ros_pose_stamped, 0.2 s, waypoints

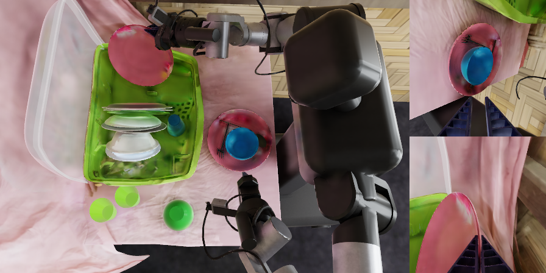R 473 -387 247, 80 -42 -43, -41 -91 11, 5. L 195 98 184, 8 -70 -71, 8 -71 70, 19. Camera 320 284 1261, -1 -28 -96, -100 5 0
right_pose: {position: {x: 0.4729, y: -0.3871, z: 0.2472}, orientation: {x: 0.832, y: -0.150, z: 0.511, w: 0.158}}
right_gripper: {position: 0.0055}
left_pose: {position: {x: 0.1945, y: 0.0983, z: 0.1845}, orientation: {x: 0.924, y: 0.054, z: 0.022, w: 0.377}}
left_gripper: {position: 0.0189}

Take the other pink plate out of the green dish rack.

right_pose: {position: {x: 0.4494, y: -0.3925, z: 0.2560}, orientation: {x: 0.828, y: -0.177, z: 0.523, w: 0.099}}
right_gripper: {position: 0.0000}
left_pose: {position: {x: 0.1944, y: 0.0984, z: 0.1844}, orientation: {x: 0.924, y: 0.054, z: 0.022, w: 0.377}}
left_gripper: {position: 0.0201}
